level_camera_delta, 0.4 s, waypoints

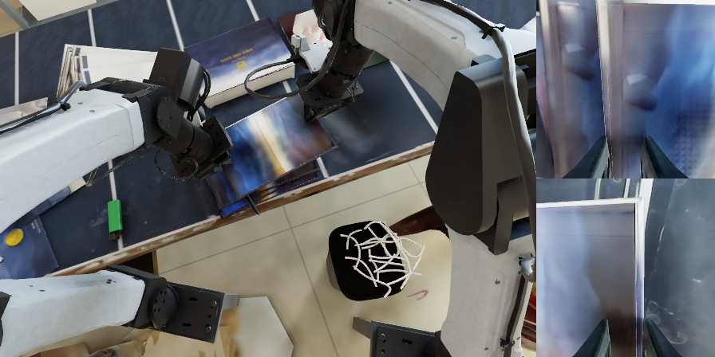R 44 498 328, -29 96 -1, 86 26 43, 22. L -132 504 234, 24 96 13, 85 -27 46, 21. Camera 562, -8 93 36, 100 9 0

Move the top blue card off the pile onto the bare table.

R517478495496495514499 L565472545514503487499
